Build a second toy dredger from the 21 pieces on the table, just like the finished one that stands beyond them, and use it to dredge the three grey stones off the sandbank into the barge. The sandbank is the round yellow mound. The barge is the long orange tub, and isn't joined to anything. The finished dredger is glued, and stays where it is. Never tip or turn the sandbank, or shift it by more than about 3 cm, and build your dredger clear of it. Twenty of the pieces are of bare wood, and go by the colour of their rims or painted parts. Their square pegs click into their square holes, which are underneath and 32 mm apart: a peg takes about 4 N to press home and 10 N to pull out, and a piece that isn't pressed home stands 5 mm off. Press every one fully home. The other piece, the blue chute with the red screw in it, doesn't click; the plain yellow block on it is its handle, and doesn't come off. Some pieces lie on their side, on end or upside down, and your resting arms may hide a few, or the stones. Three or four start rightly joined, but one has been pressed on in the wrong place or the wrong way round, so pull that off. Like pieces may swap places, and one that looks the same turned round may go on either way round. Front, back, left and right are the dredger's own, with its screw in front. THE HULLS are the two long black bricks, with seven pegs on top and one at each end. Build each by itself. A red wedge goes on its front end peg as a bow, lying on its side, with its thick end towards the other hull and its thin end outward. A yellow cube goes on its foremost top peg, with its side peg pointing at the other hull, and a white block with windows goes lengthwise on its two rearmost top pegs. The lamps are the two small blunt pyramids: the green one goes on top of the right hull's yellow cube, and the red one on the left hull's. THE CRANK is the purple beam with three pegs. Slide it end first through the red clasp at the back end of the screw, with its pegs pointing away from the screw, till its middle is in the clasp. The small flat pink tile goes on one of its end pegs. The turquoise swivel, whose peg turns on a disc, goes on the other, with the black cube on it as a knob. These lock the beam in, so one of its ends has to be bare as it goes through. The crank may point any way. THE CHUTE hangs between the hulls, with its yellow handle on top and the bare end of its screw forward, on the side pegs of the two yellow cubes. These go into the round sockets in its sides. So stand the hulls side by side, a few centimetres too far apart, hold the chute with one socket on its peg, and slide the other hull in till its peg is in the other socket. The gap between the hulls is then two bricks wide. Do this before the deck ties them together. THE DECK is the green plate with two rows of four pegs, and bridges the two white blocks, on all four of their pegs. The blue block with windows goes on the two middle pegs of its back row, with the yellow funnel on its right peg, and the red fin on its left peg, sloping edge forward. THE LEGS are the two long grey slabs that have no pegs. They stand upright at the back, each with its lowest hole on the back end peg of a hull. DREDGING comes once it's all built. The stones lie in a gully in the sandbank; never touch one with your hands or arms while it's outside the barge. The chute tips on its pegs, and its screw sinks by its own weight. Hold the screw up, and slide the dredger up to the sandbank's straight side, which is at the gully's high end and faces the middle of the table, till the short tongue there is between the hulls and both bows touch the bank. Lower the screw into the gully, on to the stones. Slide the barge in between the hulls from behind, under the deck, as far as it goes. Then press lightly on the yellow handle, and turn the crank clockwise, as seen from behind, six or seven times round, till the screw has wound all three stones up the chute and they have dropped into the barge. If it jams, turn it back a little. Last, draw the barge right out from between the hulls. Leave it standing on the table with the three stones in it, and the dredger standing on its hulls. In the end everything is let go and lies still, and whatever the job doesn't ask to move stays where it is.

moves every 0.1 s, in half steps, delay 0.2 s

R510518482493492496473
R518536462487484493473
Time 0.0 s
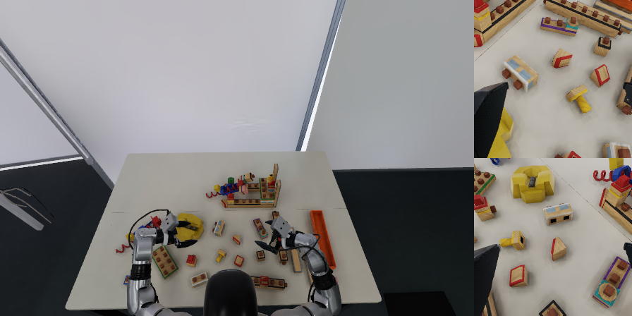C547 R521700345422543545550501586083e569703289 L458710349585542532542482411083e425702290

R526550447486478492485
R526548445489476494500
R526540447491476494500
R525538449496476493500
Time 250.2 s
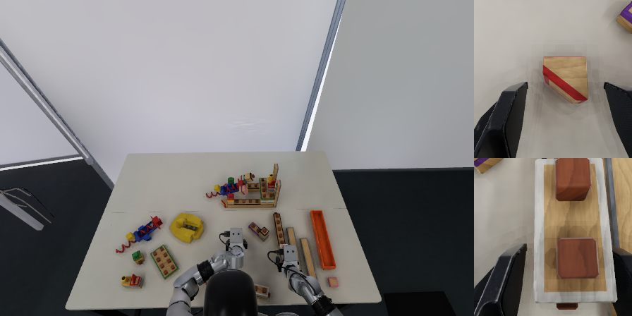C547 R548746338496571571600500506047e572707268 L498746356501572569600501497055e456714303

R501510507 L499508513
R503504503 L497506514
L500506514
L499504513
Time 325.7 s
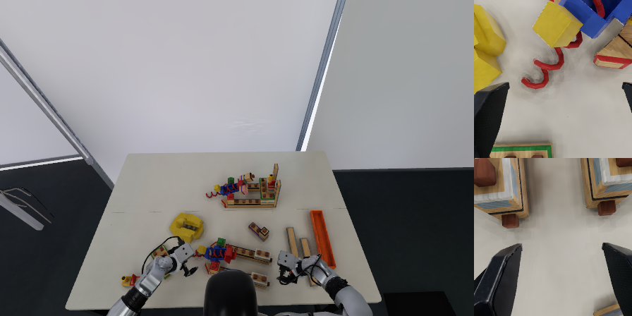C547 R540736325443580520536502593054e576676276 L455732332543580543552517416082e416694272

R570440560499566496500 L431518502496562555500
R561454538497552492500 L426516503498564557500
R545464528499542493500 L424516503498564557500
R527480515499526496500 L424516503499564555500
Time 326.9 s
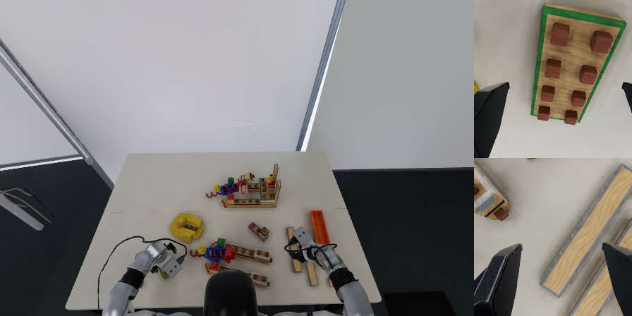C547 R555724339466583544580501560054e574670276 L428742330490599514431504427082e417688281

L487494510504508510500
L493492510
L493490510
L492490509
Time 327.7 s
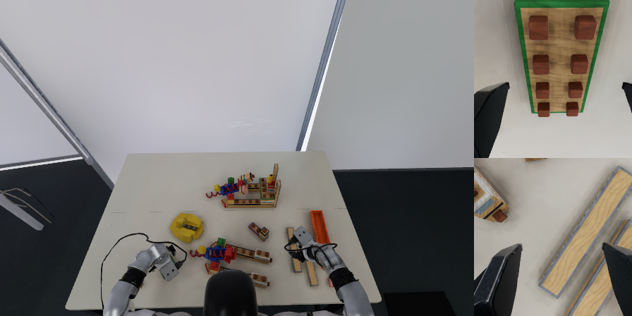C547 R555724339467583544580500560054e574671276 L426743330483597516423497437082e417688281

L497496503
hold
hold
hold
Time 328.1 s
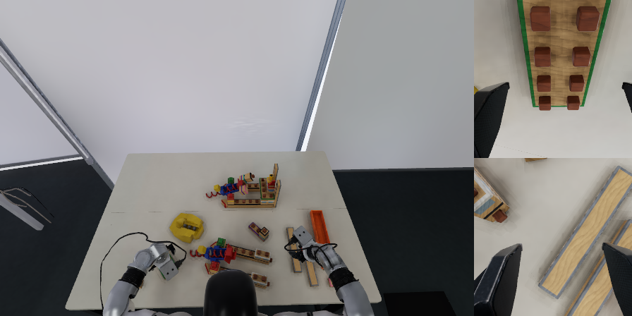C547 R555724339467583544580500560054e574671276 L425742331483597517423498436082e417688281

hold
L499520504501500499500
L497540511504502499500
L493554513
L490556507
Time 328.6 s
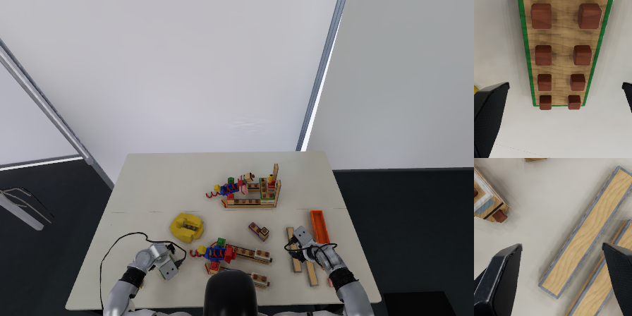C547 R555724339467583544580500560054e574671276 L425743332483597519423499436082e417689282

L490546504
L492538500
L494524497
L499514496
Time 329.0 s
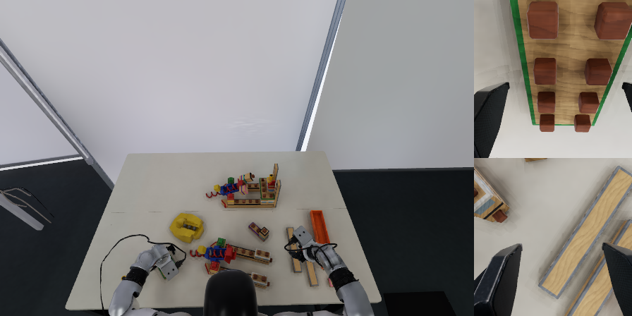C547 R555724339467583544580500560054e574671276 L423751334483597520423500436082e419693283

L503508494497500500469
L504508496497500500469
L504508496497500500481
L504508496499502499488
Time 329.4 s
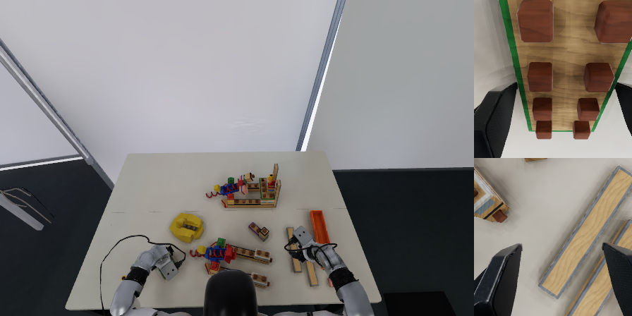C547 R555723339467583544580500560054e574671276 L423752334483596520423500436066e419693284

L504508496499502499488
L503508494497502500488
L503482494
L503458494
L517442497501512482490
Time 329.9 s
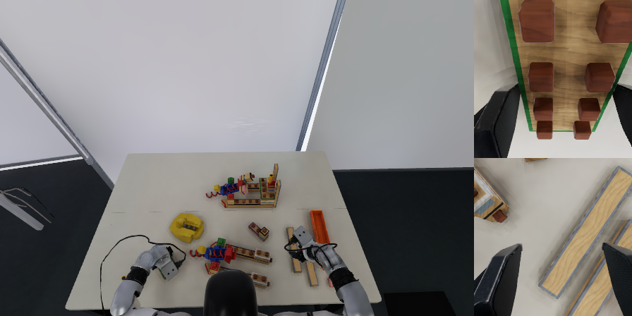C547 R555723339467583544580500560054e574671276 L423752334483596520423499436063e419693284

L528434505507522465490
L554436508508534446490
L569438509507542439490
L593436511507546433490
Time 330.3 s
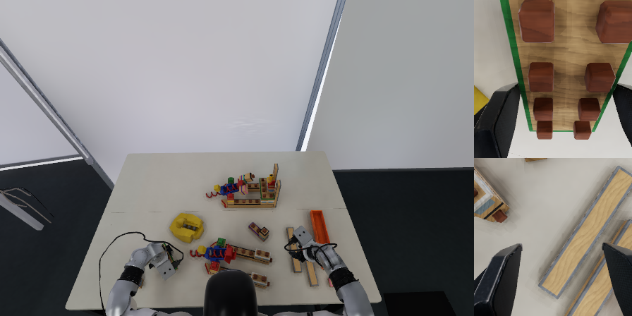C547 R555723339467583544580500560054e574671276 L425745333491598520419505441063e418689283

L609436512507550431490
L622432513505546438490
L627428513502544446490
L626426515495532468490
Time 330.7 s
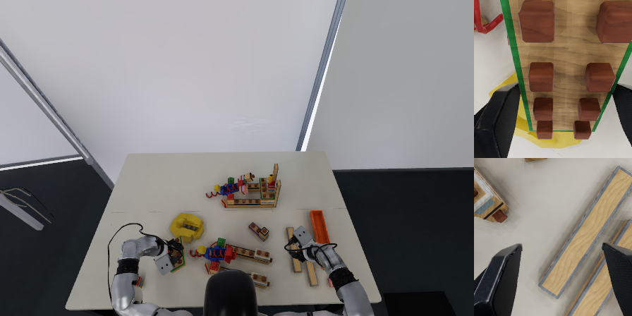C547 R555723339467583544580500560054e574671276 L442733337537590520415542468063e421688290

L622424519493522485490
L619430519489510509490
L620434517486504523490
L622442513489500540490
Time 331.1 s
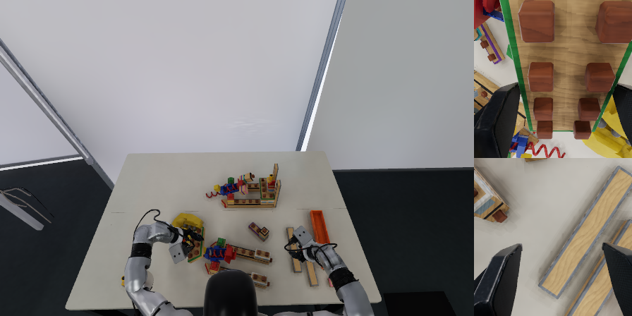C547 R555723339467583544580500560054e574671276 L463720341554583511418555484063e428684300

L623452509492496551490
L624482496502502555490
L623508486509508554490
L610540476519520544490e608468516
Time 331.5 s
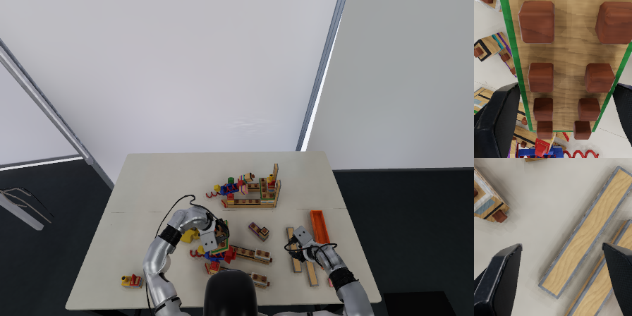C547 R555723339467583544580500560054e574671276 L487711343532595506406532487063e443676309

L603556472524526532490e599478505
L579568474527528524490
L571576474524530518490
L545562488523528511490
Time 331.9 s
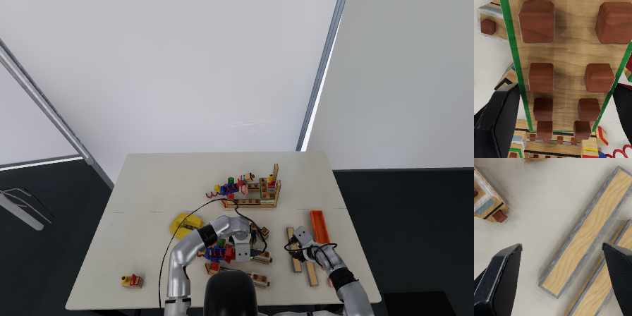C547 R555723339467583544580500560054e574671276 L508718337509599512400508504063e462672313

L531556494518524507490
L511532503513514504490
L507510504507506501490
L501498507
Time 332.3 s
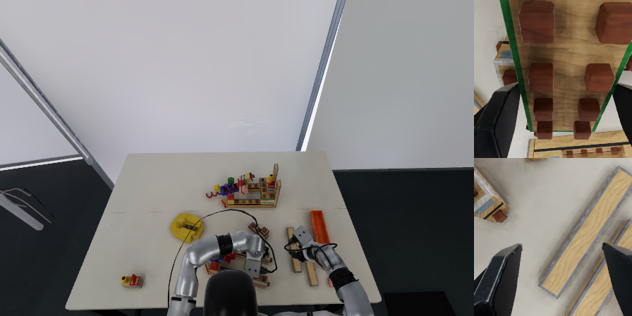C547 R555723339467583544580500560054e574671276 L517731332505598521402500522063e470675313

L501496504
L501496504
L501496504
L501496504
L501496504
L501496501
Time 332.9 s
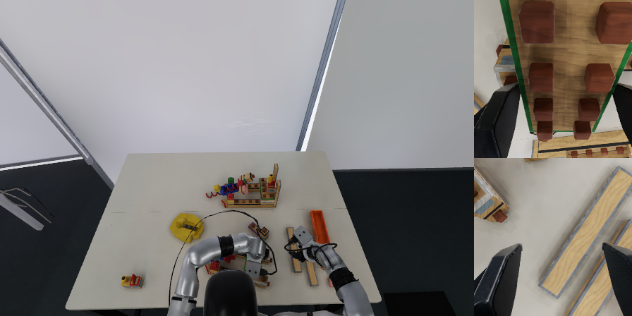C547 R555723339467583544580500560054e574671276 L517732333505597523403499524063e471676313

hold
hold
hold
hold
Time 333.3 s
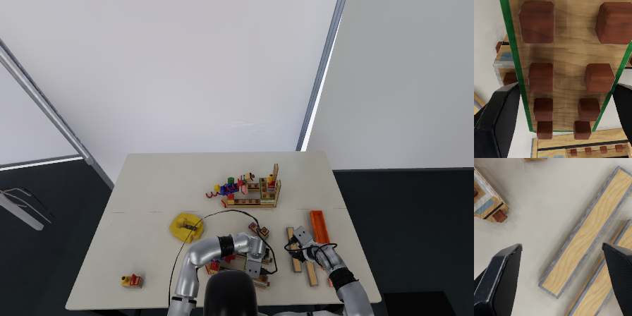C547 R555723339467583544580500560054e574671276 L517731333505597523403499523063e471675313

L508498489
L515496479
L522496472497498500490
L525496466
L524496467
L520496472
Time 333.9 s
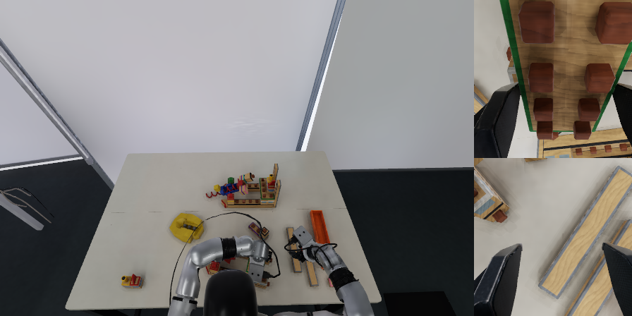C547 R555723339467583544580500560054e574671276 L520731330504597524403498524063e473675313

L513504482
L506514489
L501518493494500500490
L497522494
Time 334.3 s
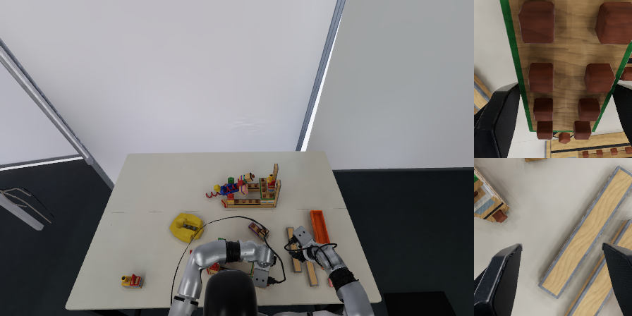C547 R555723339467583544580500560054e574671276 L523731326505597523403499524063e475675312

L496518493
L491512492
L491510494
L492508500
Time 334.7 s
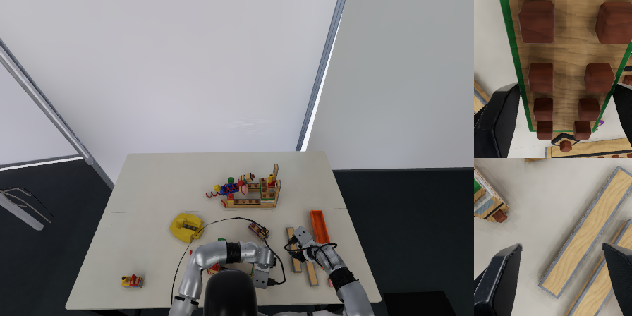C547 R555723339467583544580500560054e574671276 L523733325504597522403499524063e475676312

L496508504
L499506507
L503506506
L506506500
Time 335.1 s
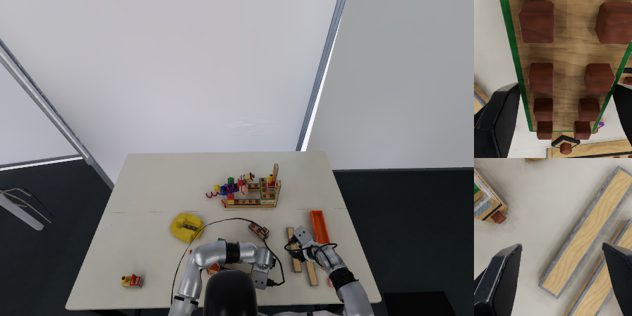C547 R555723339467583544580500560054e574671276 L522733325505598521403499525063e475676312

L504506496
L503504491
L500504489
L497504489
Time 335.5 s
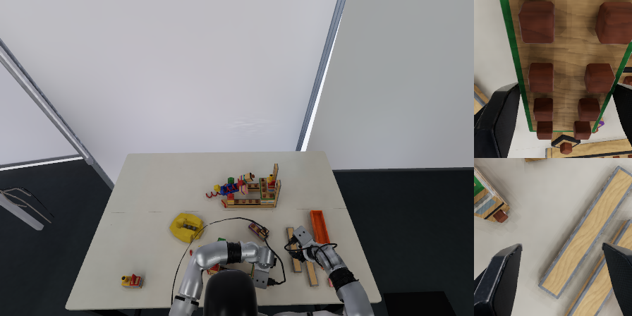C547 R555723339467583544580500560054e574671276 L523733325504598522403498524063e476677312

L494504492e497492500
L491504497e497492500
L496510501497498503490
L499516507499496501490
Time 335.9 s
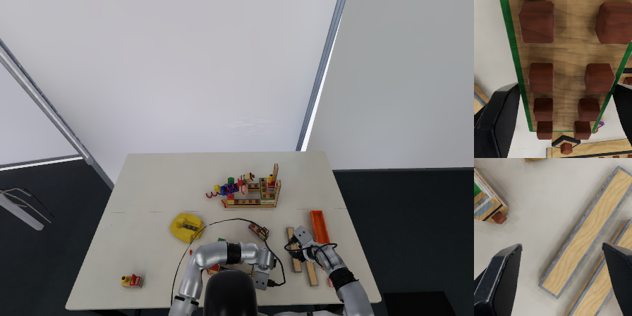C547 R555723339467583544580500560054e574671276 L523733325504597522403499524063e476676312

L500514511
L499512510
L500512508
L503512506
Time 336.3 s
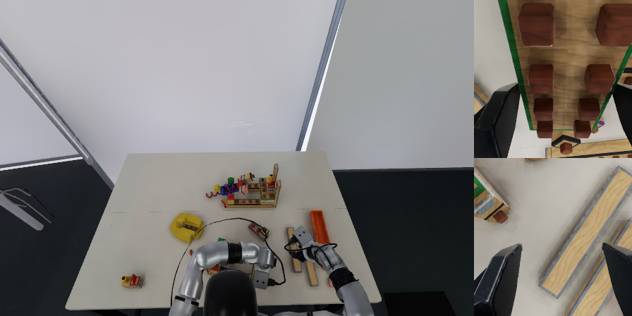C547 R555723339467583544580500560054e574671276 L523734326504597523403499524063e476676312

L504510499
L507510493
L504512487
L504512484
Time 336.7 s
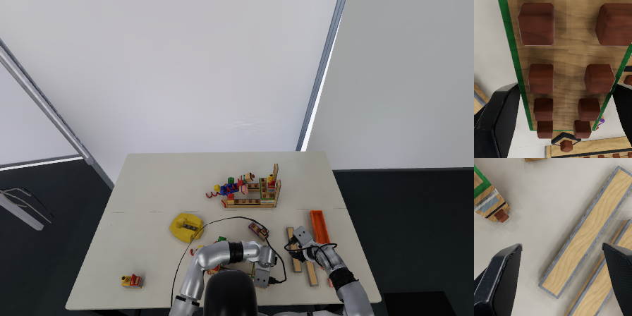C547 R555723339467583544580500560054e574671276 L523734327503597523403498523063e477676312

L500512483
L494510486
L490510490
L489510497
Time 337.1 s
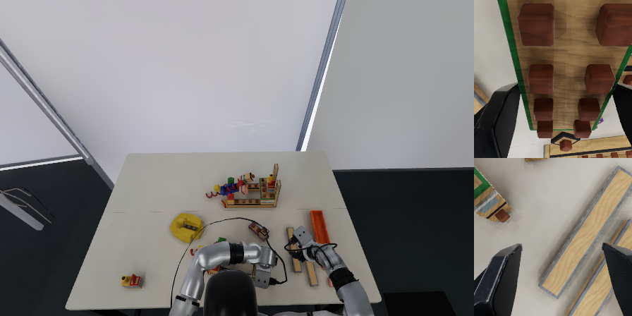C547 R555723339467583544580500560054e574671276 L524734326503597524403497522063e478676312

L492510503
L494510509
L500510508
L503510506
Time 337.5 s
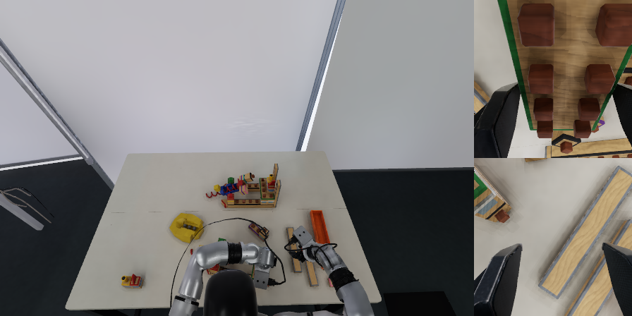C547 R555723339467583544580500560054e574671276 L523734326505597523403499523063e476676312

L500514497
L497518489
L496518487
L494514486499500501490
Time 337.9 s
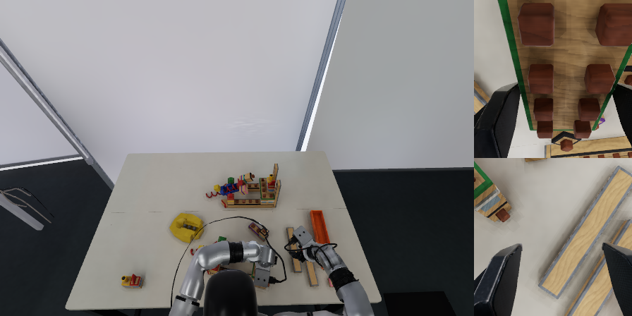C547 R555723339467583544580500560054e574671276 L524734327504597524403498523063e477676312

L491510486500500500490
L491512486
L493514487
L494514492
